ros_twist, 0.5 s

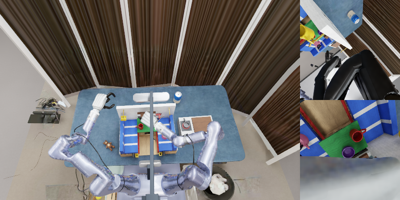R 405 10 262, 25 13 -96, 42 88 23, 52, tips -21 87 130, -33 129 147, -31 77 88, -46 80 76, -61 81 63. L 504 232 377, 20 -87 -45, 78 -13 61, 48, tips 21 89 121, 42 129 141, 32 81 73, 48 82 65, 64 82 55. Camera -92 9 1389, 51 -2 -86, -3 -100 0

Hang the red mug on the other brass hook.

right_twist: {linear: {x: 0.003, y: 0.053, z: -0.052}, angular: {x: 0.34, y: 0.35, z: -0.48}}
right_gripper: {position: 0.060}
right_thumb: {thumb_x: 0.000, thumb_y: 0.000, thumb_z: 0.000}
right_index: {index_x: 0.000, index_y: 0.000, index_z: 0.000}
right_middle: {middle_x: 0.000, middle_y: 0.000, middle_z: 0.000}
right_ring: {ring_x: 0.000, ring_y: 0.000, ring_z: 0.000}
right_little: {little_x: 0.000, little_y: 0.000, little_z: 0.000}
left_twist: {linear: {x: 0.000, y: 0.000, z: 0.000}, angular: {x: 0.00, y: 0.00, z: 0.00}}
left_gripper: {position: 0.055}
left_thumb: {thumb_x: 0.000, thumb_y: 0.000, thumb_z: 0.000}
left_index: {index_x: 0.000, index_y: 0.000, index_z: 0.000}
left_middle: {middle_x: 0.000, middle_y: 0.000, middle_z: 0.000}
left_ring: {ring_x: 0.000, ring_y: 0.000, ring_z: 0.000}
left_little: {little_x: 0.000, little_y: 0.000, little_z: 0.000}
